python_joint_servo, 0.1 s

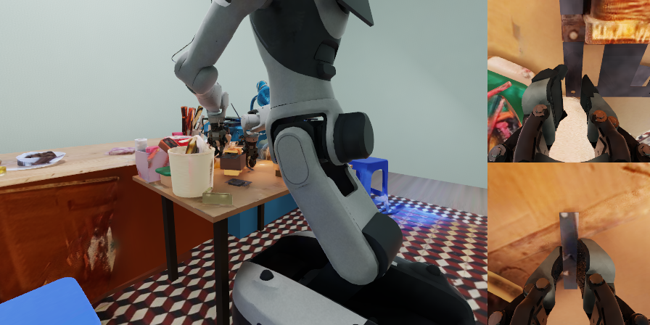R joints -75 -86 71 -67 -67 43 53, 369 -189 17, 18 -9 -98, -47 -88 0, 13. L joints 45 -79 -22 -71 54 -10 -73, 365 33 118, 4 -6 -100, -90 -43 -1, 13. Camera -515 811 352, 66 -71 -23, -74 -68 0
right.servo_j([-1.301, -1.493, 1.244, -1.170, -1.166, 0.752, 0.924])
right.gripper.move(0.013)
left.servo_j([0.784, -1.386, -0.382, -1.235, 0.950, -0.182, -1.280])
left.gripper.move(0.013)

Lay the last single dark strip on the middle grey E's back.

right.servo_j([-1.319, -1.496, 1.277, -1.190, -1.206, 0.729, 0.942])
right.gripper.move(0.000)
left.servo_j([0.773, -1.412, -0.375, -1.206, 0.953, -0.178, -1.285])
left.gripper.move(0.000)
